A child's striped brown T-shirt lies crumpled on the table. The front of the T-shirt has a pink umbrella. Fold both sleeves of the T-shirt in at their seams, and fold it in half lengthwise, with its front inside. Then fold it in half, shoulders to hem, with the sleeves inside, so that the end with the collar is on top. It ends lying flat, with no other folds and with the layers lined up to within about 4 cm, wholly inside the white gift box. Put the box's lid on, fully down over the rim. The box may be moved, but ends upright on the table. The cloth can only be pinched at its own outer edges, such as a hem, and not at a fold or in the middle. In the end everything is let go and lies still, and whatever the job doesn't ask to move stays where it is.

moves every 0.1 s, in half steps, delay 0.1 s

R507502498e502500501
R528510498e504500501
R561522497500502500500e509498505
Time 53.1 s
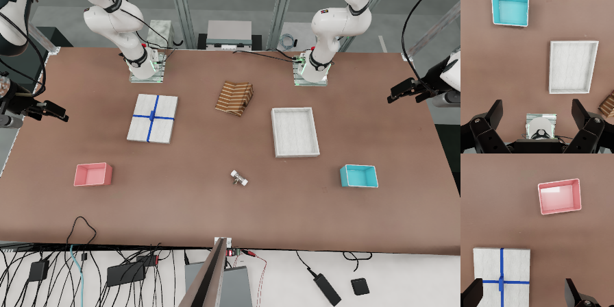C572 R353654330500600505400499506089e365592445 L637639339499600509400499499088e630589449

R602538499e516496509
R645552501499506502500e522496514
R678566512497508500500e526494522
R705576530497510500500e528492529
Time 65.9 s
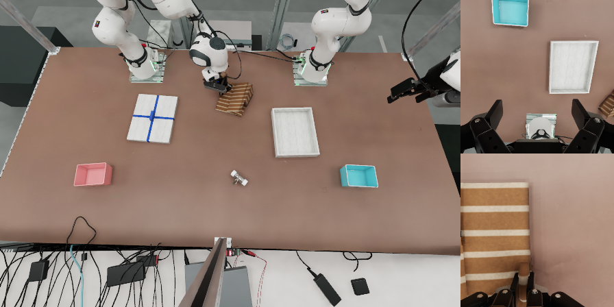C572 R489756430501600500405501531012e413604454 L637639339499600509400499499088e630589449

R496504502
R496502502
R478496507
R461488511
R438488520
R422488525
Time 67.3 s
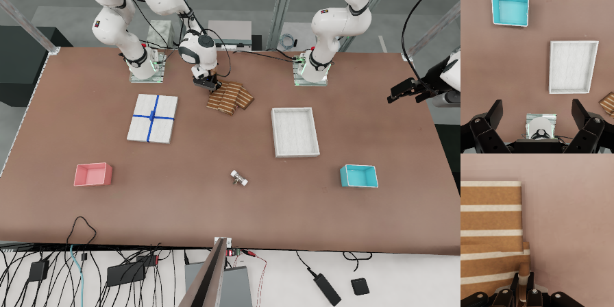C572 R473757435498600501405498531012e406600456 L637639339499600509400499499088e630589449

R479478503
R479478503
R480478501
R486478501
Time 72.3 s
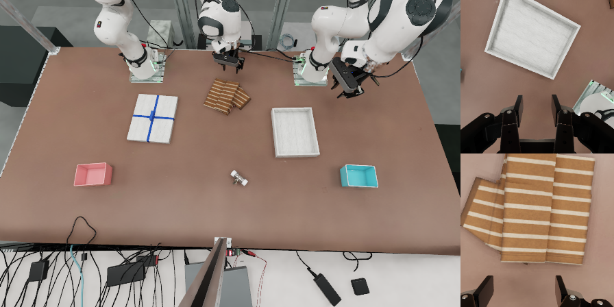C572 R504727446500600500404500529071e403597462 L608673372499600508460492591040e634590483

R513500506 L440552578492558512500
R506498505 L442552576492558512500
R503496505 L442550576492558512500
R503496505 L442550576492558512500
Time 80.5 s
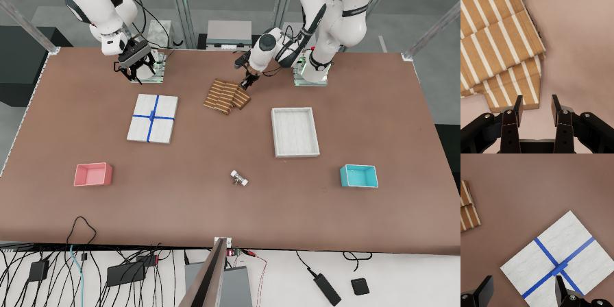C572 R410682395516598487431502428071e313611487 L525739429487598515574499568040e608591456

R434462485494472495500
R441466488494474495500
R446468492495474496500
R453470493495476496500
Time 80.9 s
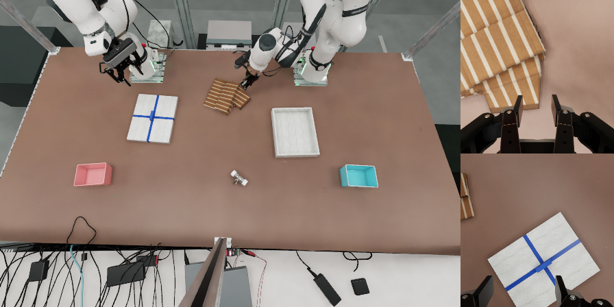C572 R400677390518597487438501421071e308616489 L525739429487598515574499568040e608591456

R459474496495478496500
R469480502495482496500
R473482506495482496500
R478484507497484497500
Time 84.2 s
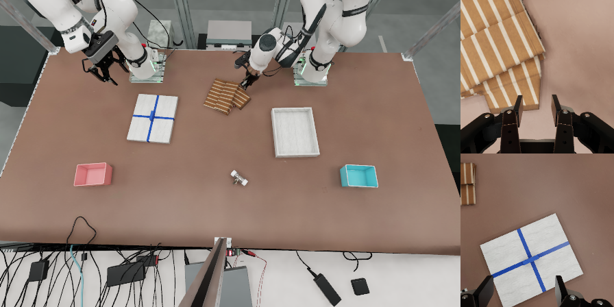C572 R390672388523597487452500412071e303623491 L525738429485597517574499567040e608591456

L503538500527500524500
L504558495524500521500
L502572491521500516500
L498572490513500509500
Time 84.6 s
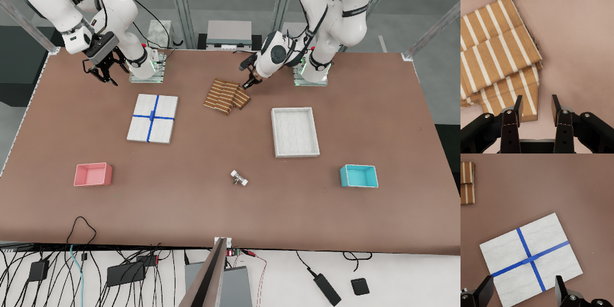C572 R390672387522597487451499413071e304622491 L526741430473592528574501567040e607592455

L491570492509500502500
L485562493
L482556493
L485548493
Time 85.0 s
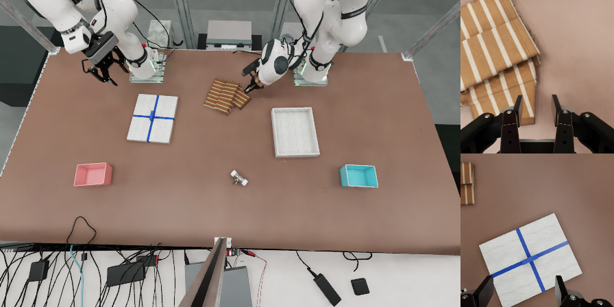C572 R390672387522597487451499413071e304622491 L527747430471590533575500566040e601594450

L488546492
L489546491
L489542491
L491544492
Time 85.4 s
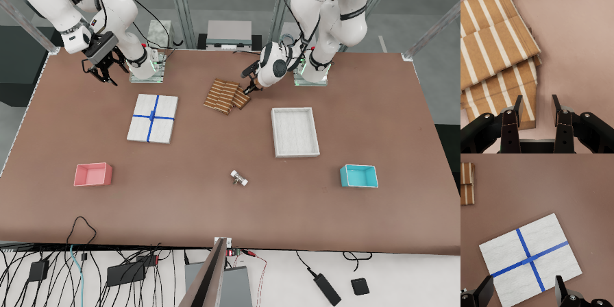C572 R390672387522597487451499413071e304622491 L526750430471590533575500566040e599596448

L491546492
L491544492
L492538491
L492534491
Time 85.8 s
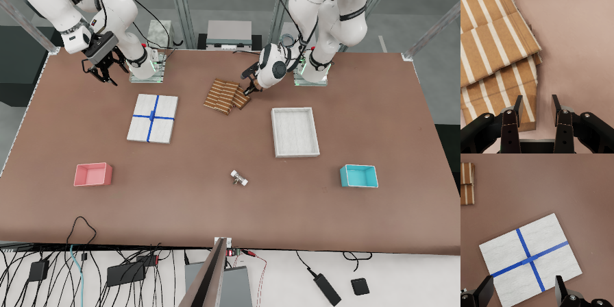C572 R390672387522597487451499413071e304622491 L526752430471590533575500566040e597597447

L491530492
L491528492
L492528493
L494526495
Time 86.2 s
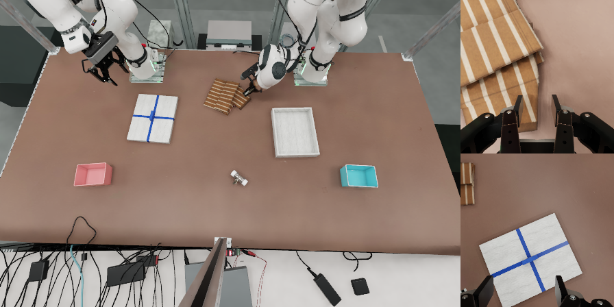C572 R390672387522597487451499413071e304622491 L526753430471590533575500567040e596597446

L495522496
L497512497
L498504499
hold
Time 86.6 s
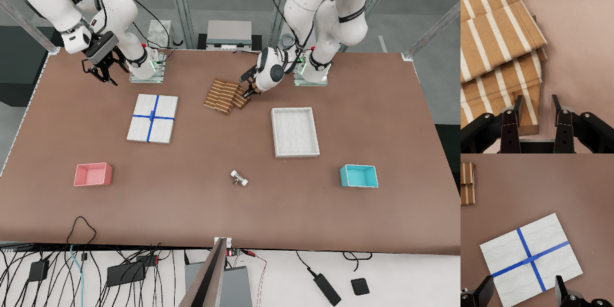C572 R390672387522597487451500413071e304622491 L525757429471590533574499567040e593599444

L502492501
L503492503
L503494503
L503494503
L504494501
L504494501
L504494501
L504494501
L504494501500500500460
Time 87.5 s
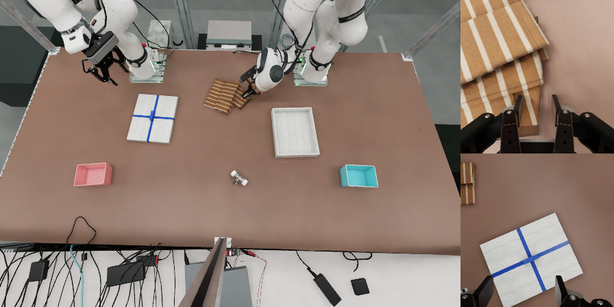C572 R390672387522597487451500413071e304622491 L525757429471590533574499567040e593600444

L504494501500500500460
L504494501500500500461
L506496502500500500475
L505498504500500500489
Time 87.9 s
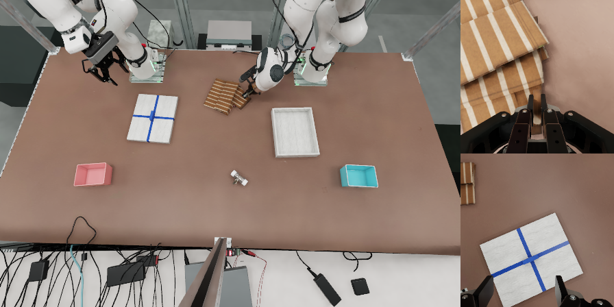C572 R390672387522597487451500413071e304622491 L525756429471590533574500567012e593599444

L502498501500500500489
L499498502500500500489
hold
hold
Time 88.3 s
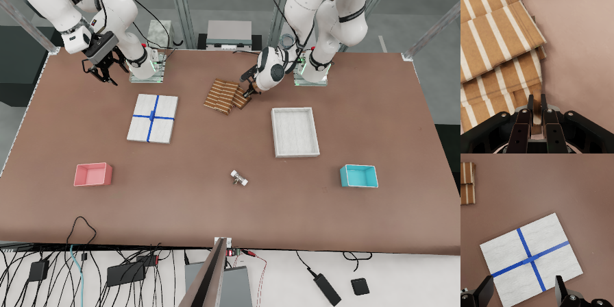C572 R390672387522597487451500413071e304622491 L525756429471590533574500567012e594599445

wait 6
R502498501 L495478496497498497490
R502494501 L492454491492498493490
R502490501 L490428484489496488490
R500488500 L491410479486496485490
R502486501 L497400476483496486490
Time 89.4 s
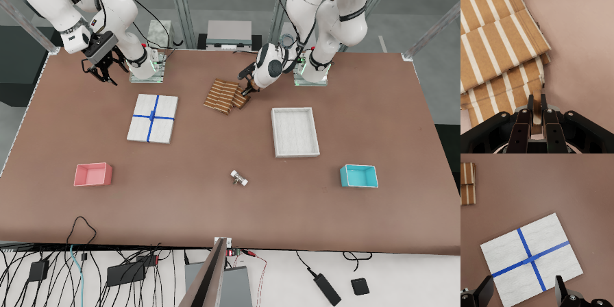C572 R390671387523597488451500413071e304622491 L523750428473592530574499568012e597597448

R503486500 L501398477485496484490
R504484501 L504400477485496484490
R503484503 L504402477485496484490
R503488503 L506432481489498488490
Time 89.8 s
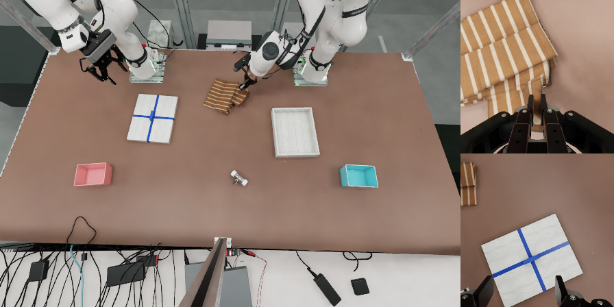C572 R390670387523597488451501413071e304622491 L520735425479595522572500569012e607592455

R502488501 L504432480489498488490
R502486501 L503428476489498485490
R502484501 L499418470486496483490
R504486501 L497432470489496488490
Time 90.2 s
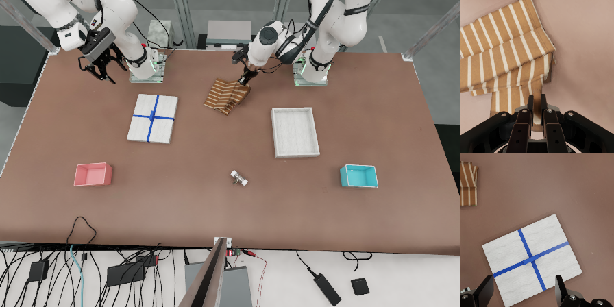C572 R389668387523596488451501413071e304622491 L521724424484597516572500569012e615589459

R504486501 L498426469488496487490
R504486501 L503422469486496485490
R502484501 L505412467486496483490
R502486501 L502428470488496487490
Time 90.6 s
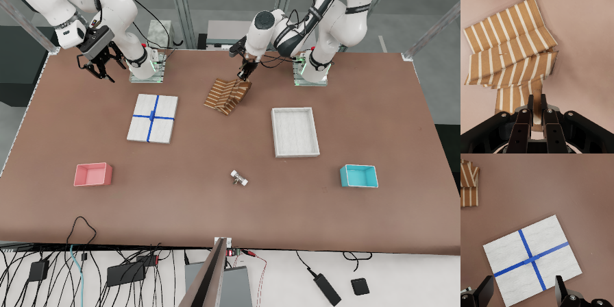C572 R390667387523596488452501412071e304622490 L520713423489599511571500570012e620588463

R503484500 L507424471489492488490
R503484500 L513422469488488487490
R503482500 L518412468489484485490
R503484500 L513428469489486488490
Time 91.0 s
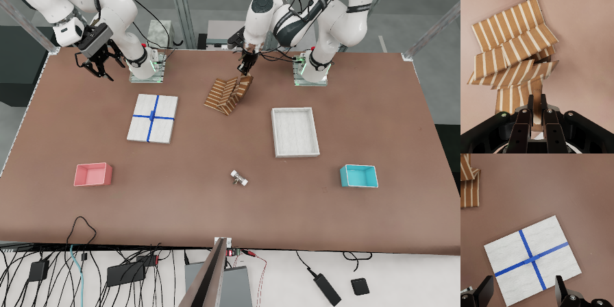C572 R390665387524596488452501412071e304622490 L521702422494600507569499573012e624588466

R501484498 L516424472489486488490
R501482498 L522422472489484488490
R501480498 L525412471489482485490
R504482498 L521428470489486488490
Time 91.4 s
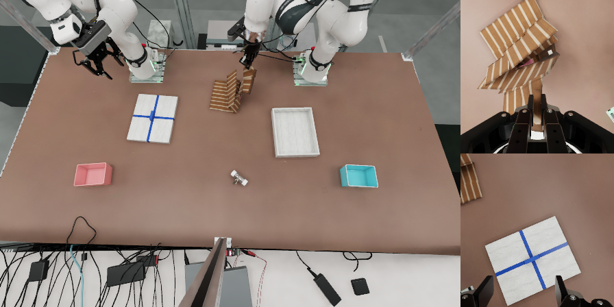C572 R389662388524596488452501412071e304622490 L523690422498600505564498577012e628588469

R504482498 L521424470489486488490
R503482497 L523422470488484487490
R501480498 L526412470486482485490
R501484498 L519428469488486489490
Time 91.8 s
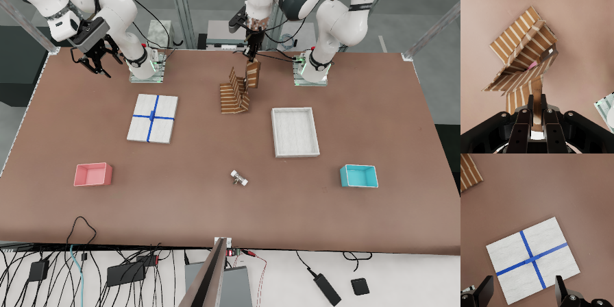C572 R390660388524596488452501412071e304621489 L526679422502600503559497581012e632588472

R501482498 L519422469488486489490
R501482498 L522418469488484487490
R503480497 L528408468486482485490
R503484497 L519426469489484488490
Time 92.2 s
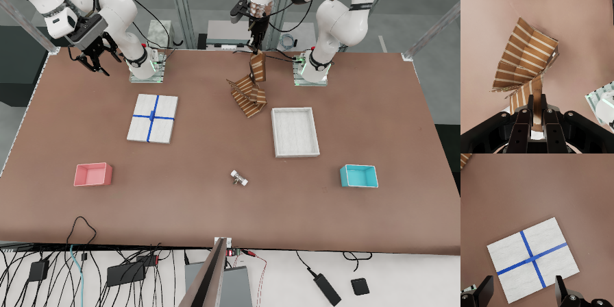C572 R389658388524596488452501412071e304621489 L530668422506600500553497584012e634589474

R508484499 L518422468488484489490
R514484502 L522420466488482487490
R519482503 L526408464486480485490
R514486502 L517426465488484487490
